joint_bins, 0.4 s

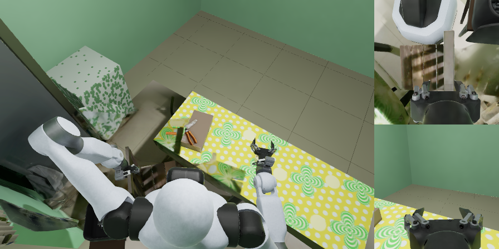R joints -88 58 44 121 40 -22 14, 493 -417 876, 94 -20 -28, -20 -98 3, 90. L joints 109 48 -20 -119 23 -9 6, 290 320 725, 3 -14 -99, -27 95 -14, 61. Camera -102 -11 1965, 52 3 -85, 5 -100 0

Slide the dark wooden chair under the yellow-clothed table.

128 128 128 128 128 128 128 255 139 138 99 117 97 144 147 169
